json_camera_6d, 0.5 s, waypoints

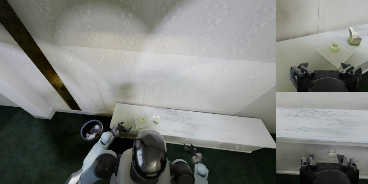R 520 545 1197, 4 -28 96, 100 7 -2, 67. L -106 339 1179, 48 -11 87, 82 40 -40, 99. Camera 1556, 3 -63 -77
{"right": {"position": [0.520, 0.545, 1.197], "rotation": [0.058, -0.957, -0.284, 0.997, 0.068, -0.024], "gripper": 0.067}, "left": {"position": [-0.106, 0.339, 1.179], "rotation": [0.308, -0.908, -0.283, 0.823, 0.404, -0.400], "gripper": 0.099}}

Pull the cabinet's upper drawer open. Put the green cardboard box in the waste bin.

{"right": {"position": [0.550, 0.571, 1.227], "rotation": [0.098, -0.953, -0.285, 0.992, 0.117, -0.051], "gripper": 0.058}, "left": {"position": [-0.032, 0.329, 1.205], "rotation": [0.339, -0.896, -0.288, 0.749, 0.442, -0.494], "gripper": 0.098}}
